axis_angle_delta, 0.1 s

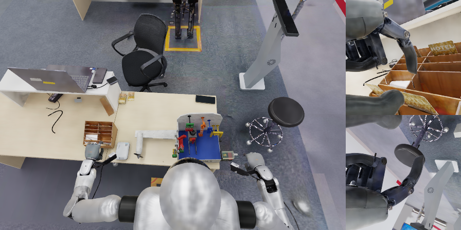R 302 -377 163, 12 -10 -99, 99 10 11, 43, tips 48 117 111, 43 171 116, 15 109 55, -1 115 59, -24 114 57. L 371 540 124, 58 9 -81, -81 -1 -58, 28, tips 41 -120 91, 44 -145 128, 17 -105 64, 1 -110 63, -23 -110 63. Camera -19 39 1316, 47 3 -88, 4 -100 -1

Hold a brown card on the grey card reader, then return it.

right position: 0.0 0.0 0.0; rotation: -0.27 -0.08 0.96 0.1; gripper: 4.7; thumb: 0.0 0.0 0.0; index: 0.0 -0.1 0.0; ring: 0.0 0.0 0.0
left position: -0.5 1.1 -0.9; rotation: 0.97 0.20 0.14 3.1; gripper: 3.0; thumb: 0.0 0.0 0.0; index: 0.0 0.0 0.0
